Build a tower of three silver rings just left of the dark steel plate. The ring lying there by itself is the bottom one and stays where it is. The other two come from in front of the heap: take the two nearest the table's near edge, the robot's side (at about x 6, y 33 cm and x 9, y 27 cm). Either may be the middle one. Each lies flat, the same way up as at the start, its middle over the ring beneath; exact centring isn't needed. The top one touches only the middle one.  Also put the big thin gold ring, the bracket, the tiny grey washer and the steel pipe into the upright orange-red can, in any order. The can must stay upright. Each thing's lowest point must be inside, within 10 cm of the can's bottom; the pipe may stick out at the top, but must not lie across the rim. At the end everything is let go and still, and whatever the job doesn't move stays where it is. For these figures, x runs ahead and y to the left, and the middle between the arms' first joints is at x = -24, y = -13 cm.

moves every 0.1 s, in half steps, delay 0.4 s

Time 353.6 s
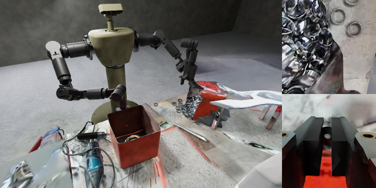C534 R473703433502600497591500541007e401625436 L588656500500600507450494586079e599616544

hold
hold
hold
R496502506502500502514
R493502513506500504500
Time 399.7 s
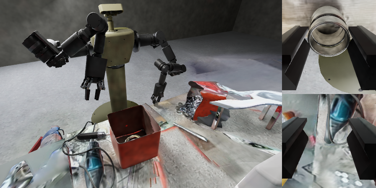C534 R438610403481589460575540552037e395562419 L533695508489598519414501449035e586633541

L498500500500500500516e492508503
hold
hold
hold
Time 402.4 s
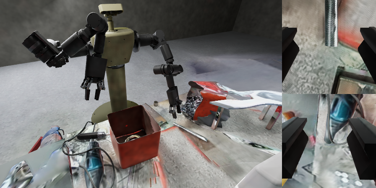C534 R438610403481589460575540552037e395562419 L565681449527594480438500421054e575625523

L506508494500500500495
L511516489500502500495
L513520487
L515522489e480524505
L513520489e474528506
L509520489500498500493
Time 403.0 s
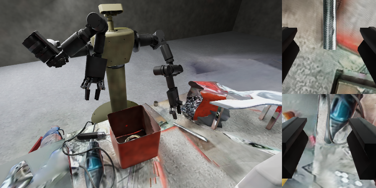C534 R438610403481589460575540552037e395562419 L566682448527594479438500422052e574625523

L511520489500500500493
L511522489500502500495
L511522489
L513522489e486514503
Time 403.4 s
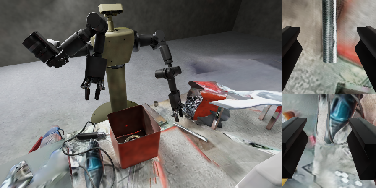C534 R438610403481589460575540552037e395562419 L569686445527594479438501422048e572628524

L509518491e484516503
L504520496
L502522498
L502522500
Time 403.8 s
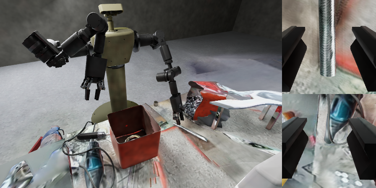C534 R438610403481589460575540552037e395562419 L572691442527594479437501422041e572629524

L500512500
L500510500
L500514500
L500512502e488514505
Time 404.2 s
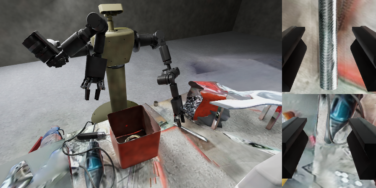C534 R438610403481589460575540552037e395562419 L573695441527594479437500422041e570631525

L500512500e486514505
L498514500
L500512500
L500506500
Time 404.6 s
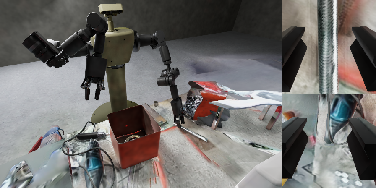C534 R438610403481589460575540552037e395562419 L573698441527594479437500422041e569632526

L500504500
L498504500
L500502500500500500460
L500502500500500500460
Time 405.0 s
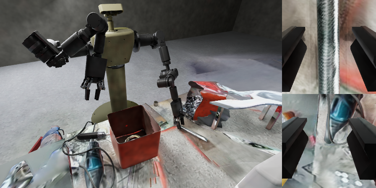C534 R438610403481589460575540552037e395562419 L573700441527594479437501422041e567634526

L500502502500500500472
L500500500500500500480
L500500500500500500480
L500500500500500500480
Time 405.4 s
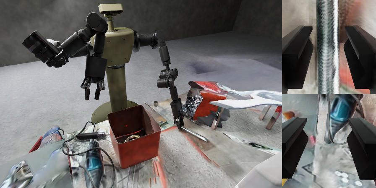C534 R438610403481589460575540552037e395562419 L573701441527594479437501422025e567634526

L500488500
L498476500
L500472500
L500480500
L500492500
hold
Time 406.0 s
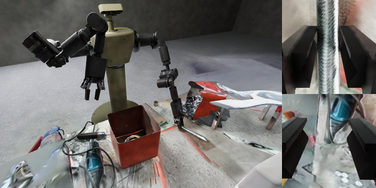C534 R438610403481589460575540552037e395562419 L573700442527594480437501422021e567634526

hold
hold
L493492490496498504490e500496496
L472470466491490515490e501482484
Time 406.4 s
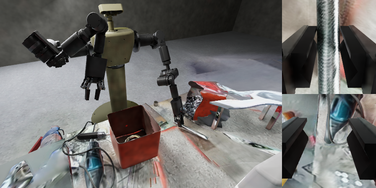C534 R438610403481589460575540552037e395562419 L573697442527594480437501422021e568632525

L442436438484480527490e498460464
L412400412479474542490e497442452
L387366397476472554490e494424446
L361332395476470562490e492414444
L341300406478472568490e486404445
L333280425483478569490e483400453
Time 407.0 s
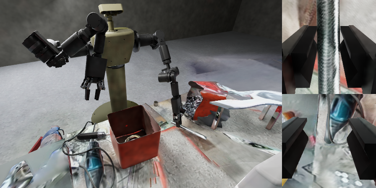C534 R438610403481589460575540552037e395562419 L564687433515595474448485416021e567626520

L332278449488486567490e479400459
L344284472494492561490e478406467
L365308495497496552490e478420477
L400354507499498538490e485442487
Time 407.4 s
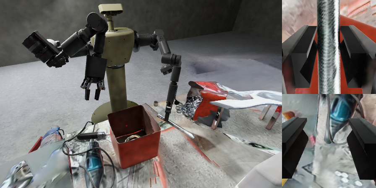C534 R438610403481589460575540552037e395562419 L533650412478588457485454413021e565608509

L440414508499500522490e489466493
L478470503501502508490e494486496
L496496500
hold
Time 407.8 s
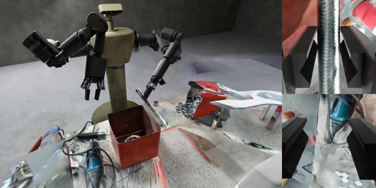C534 R438610403481589460575540552037e395562419 L502607407447569451513450415021e561591503

hold
hold
hold
L496506494502498502490e498502500
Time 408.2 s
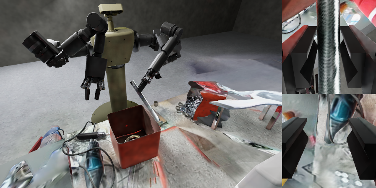C534 R438610403481589460575540552037e395562419 L497600407443566452516451414021e560587502

L481524479509490509490e492510499
L465550462515482521490e486520497
L456576449522474529490e480530497
L452596439526468532490e472534496
L452608435526464534490e468536496
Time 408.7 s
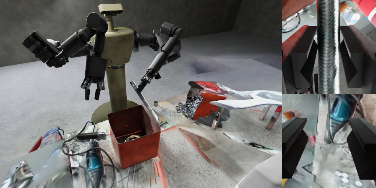C534 R438610403481589460575540552037e395562419 L496600406442565451519452414021e559588502

L460618439528462534490e468536498
L468618446526462532490e466534498
L479610453522464529490e468532500
L486596465518470523490e472526500
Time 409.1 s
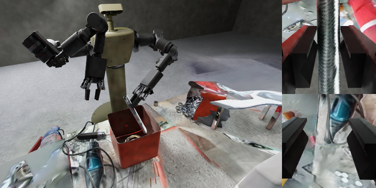C534 R438610403481589460575540552037e395562419 L487617394439560449546474415021e555593501

L492574474513476517490e478518501
L497544486509486509490e486510501
L498514496502494502490e494504500
hold
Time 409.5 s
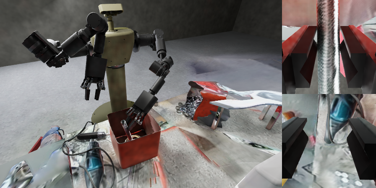C534 R438610403481589460575540552037e395562419 L481643383441556442571503430021e548600501

hold
hold
hold
L500502500502500500532
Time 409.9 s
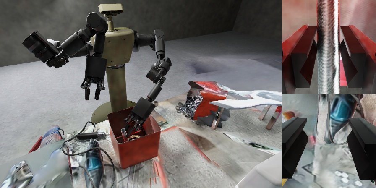C534 R438610403481589460575540552037e395562419 L480650380443556440577511437021e545603501

L500500500502500500532
L500498500500500500528
L500500500500500500510
hold
hold
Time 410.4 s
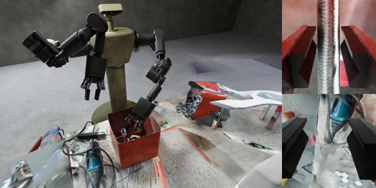C534 R438610403481589460575540552037e395562419 L480650380443556440577510437032e546602501

hold
hold
hold
hold
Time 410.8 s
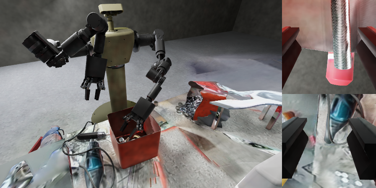C534 R438610403481589460575540552037e395562419 L480650380443556440577510437050e546603501

hold
L494490506500502502500e502506502
L490468525500508504500e509520507
L497444538500510502500e513532513
L523430543e513538517
L553430539500500498500e513540519
L570448529500494498500e511534517
L553470518500492498500e509524511
L522488507e502510506
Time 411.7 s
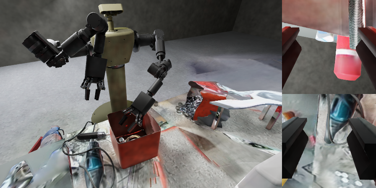C534 R438610403481589460575540552037e395562419 L479641386439555443573512433050e547606503

L506500500
hold
hold
hold
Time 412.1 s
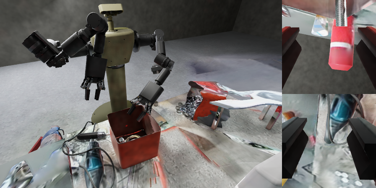C534 R438610403481589460575540552037e395562419 L490631391442555441576511436050e549613506

hold
hold
hold
hold
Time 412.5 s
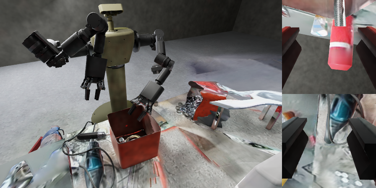C534 R438610403481589460575540552037e395562419 L490631391442555440576511436050e549613506

hold
hold
hold
hold
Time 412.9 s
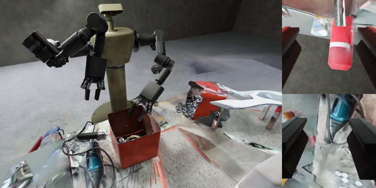C534 R438610403481589460575540552037e395562419 L490631391442555440576511436050e549613506

hold
hold
hold
hold
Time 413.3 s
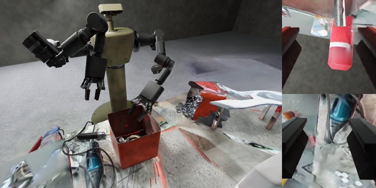C534 R438610403481589460575540552037e395562419 L490631391442555440576511436050e549613506

done
